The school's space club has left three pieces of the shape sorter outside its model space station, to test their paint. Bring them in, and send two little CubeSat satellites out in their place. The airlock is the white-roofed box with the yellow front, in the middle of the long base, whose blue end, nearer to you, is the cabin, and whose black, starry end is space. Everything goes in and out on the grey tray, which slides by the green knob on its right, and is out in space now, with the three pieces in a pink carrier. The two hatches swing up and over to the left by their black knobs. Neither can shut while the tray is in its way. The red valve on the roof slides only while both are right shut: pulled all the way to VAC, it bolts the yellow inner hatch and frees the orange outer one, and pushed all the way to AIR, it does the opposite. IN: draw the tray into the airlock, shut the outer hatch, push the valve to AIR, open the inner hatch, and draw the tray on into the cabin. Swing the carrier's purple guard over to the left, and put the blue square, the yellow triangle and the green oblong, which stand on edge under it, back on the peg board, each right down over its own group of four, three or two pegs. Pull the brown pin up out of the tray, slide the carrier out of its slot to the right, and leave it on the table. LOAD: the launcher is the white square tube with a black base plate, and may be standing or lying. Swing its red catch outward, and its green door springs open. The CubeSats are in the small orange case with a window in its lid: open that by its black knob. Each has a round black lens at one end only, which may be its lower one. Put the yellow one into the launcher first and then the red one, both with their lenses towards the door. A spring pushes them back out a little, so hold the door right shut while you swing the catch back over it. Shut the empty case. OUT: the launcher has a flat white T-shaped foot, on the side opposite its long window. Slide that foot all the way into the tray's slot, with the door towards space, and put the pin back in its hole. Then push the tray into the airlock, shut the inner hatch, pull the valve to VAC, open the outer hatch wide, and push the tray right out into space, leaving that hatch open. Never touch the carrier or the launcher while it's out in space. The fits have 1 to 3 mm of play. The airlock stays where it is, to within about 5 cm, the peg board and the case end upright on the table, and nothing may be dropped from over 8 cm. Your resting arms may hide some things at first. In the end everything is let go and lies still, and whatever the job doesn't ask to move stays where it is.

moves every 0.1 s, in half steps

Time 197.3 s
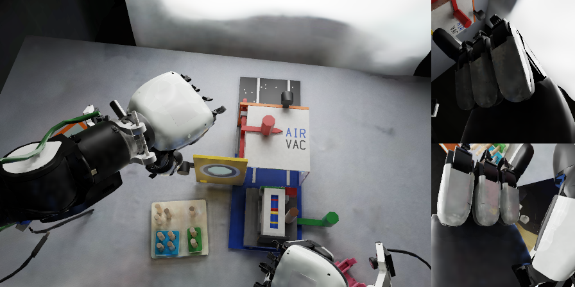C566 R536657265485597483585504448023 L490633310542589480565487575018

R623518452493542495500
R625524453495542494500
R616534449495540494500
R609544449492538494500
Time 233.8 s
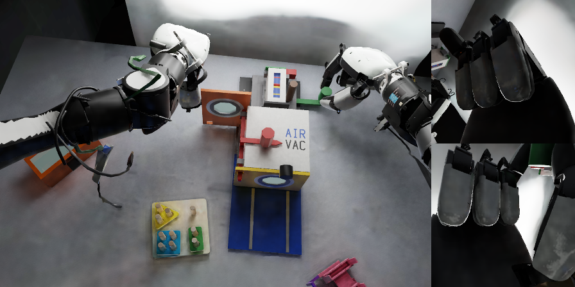C566 R561672360413549506493499400021 L490653350549587496509500600034

R501502513 L497494501
R502502511 L497496501
R503502509502504497490
R503502507502506497490
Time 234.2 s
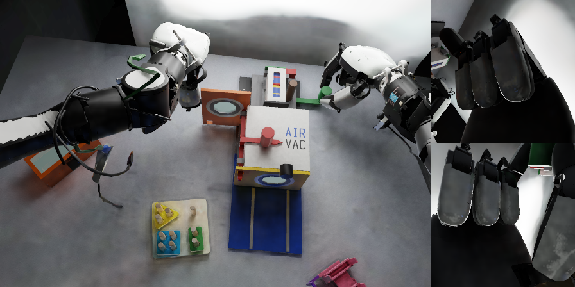C566 R561672360413549504494499400021 L490653350549587496509500600034

R503502507501506498490
R508502506498506499490
R504502505
R504502505
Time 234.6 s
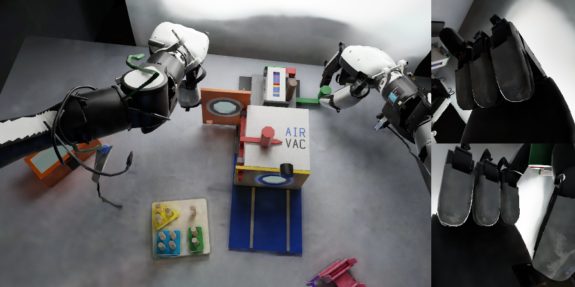C566 R561672361413549505494499400021 L490652350549587496508500600034

R504502505
R504502505
R504502505
R504502505
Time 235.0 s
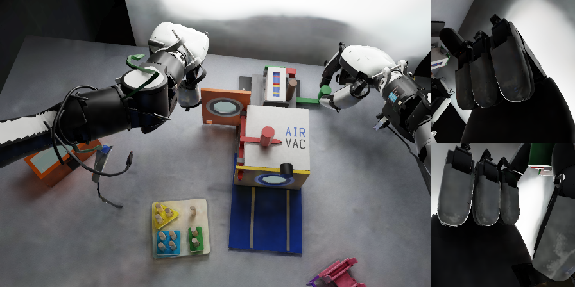C566 R561672361413549505494499400021 L490652350549587496508500600034

R504502505
R505502503
R504502505
R505502503
R504502505501504498528 L485478497
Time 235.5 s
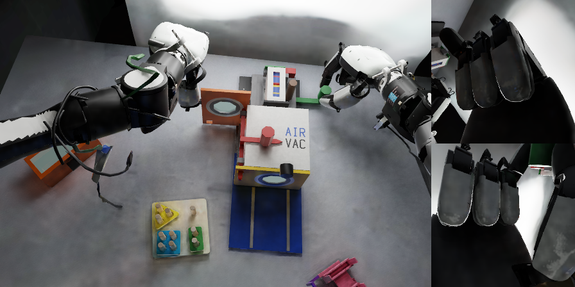C566 R561672361413549505493499400021 L490652350549587496509500600034

R507502505499504497528 L467456494
R505502503499504497522 L462450495
R497498501501500498514 L461456500
R504484498502498501509 L474476499
